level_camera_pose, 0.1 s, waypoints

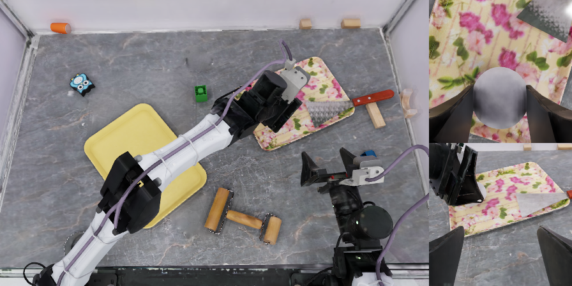R 241 680 227, -13 2 99, 99 6 13, 85. L 152 750 377, 58 63 52, 66 1 -75, 55. Camera 817, -2 94 35, 100 2 0
R560670307487502599599506513085 L538688344558563552566501425055

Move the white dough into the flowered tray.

L539694342557565550566501425014
